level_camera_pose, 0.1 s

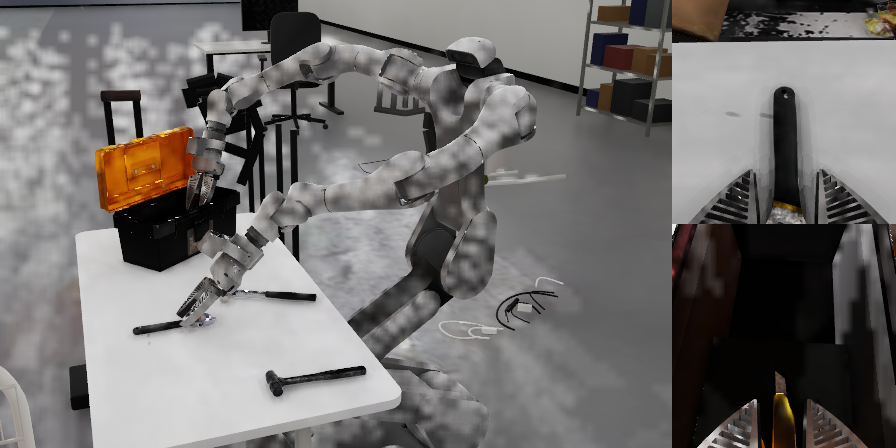R -425 721 2111, -23 87 -43, -88 0 47, 32. L -356 800 1553, -67 70 -24, -34 0 94, 44. Base. Camera 824, 0 34 94, 100 0 0
R394680778477587457412500547032 L411700638433570476466500594044 B500500500

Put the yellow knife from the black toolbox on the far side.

R393681777477587457412500547033 L411700638433570476466500594045
